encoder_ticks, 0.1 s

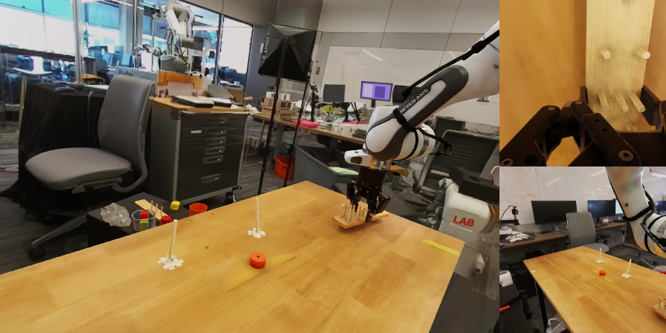R joints -27 43 3 -103 -5 147 -99, 594 -271 32, 0 -3 -100, -98 22 -1, 52. Camera 291 578 401, 66 -69 -30, -68 -72 13
1745,2536,2077,879,1988,3718,926,52

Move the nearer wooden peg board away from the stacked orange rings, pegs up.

1726,2574,2093,924,2001,3698,901,12
